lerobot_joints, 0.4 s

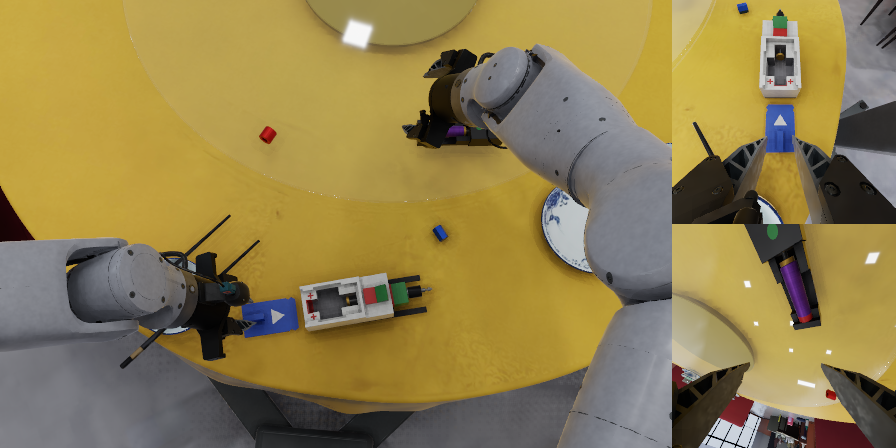R joints 3 -68 -55 -54 -100 1 -28, 609 -134 115, 38 42 -82, -91 31 -26, 82. L joints 6 -31 39 -119 -56 26 -6, 273 95 62, 10 -45 -89, -97 -23 1, 29. Camera 130 -48 940, 31 3 -95, 8 -100 0
{"right_j1.pos": 3.4, "right_j2.pos": -67.8, "right_j3.pos": -55.1, "right_j4.pos": -54.3, "right_j5.pos": -99.9, "right_j6.pos": 1.0, "right_j7.pos": -27.8, "right_grip.pos": 99, "left_j1.pos": 6.4, "left_j2.pos": -31.2, "left_j3.pos": 38.9, "left_j4.pos": -118.6, "left_j5.pos": -55.6, "left_j6.pos": 26.4, "left_j7.pos": -6.4, "left_grip.pos": 36}

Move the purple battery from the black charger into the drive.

{"right_j1.pos": 1.7, "right_j2.pos": -71.0, "right_j3.pos": -55.5, "right_j4.pos": -48.5, "right_j5.pos": -116.0, "right_j6.pos": 1.9, "right_j7.pos": -35.6, "right_grip.pos": 100, "left_j1.pos": 6.4, "left_j2.pos": -31.2, "left_j3.pos": 38.9, "left_j4.pos": -118.6, "left_j5.pos": -55.6, "left_j6.pos": 26.4, "left_j7.pos": -6.4, "left_grip.pos": 37}
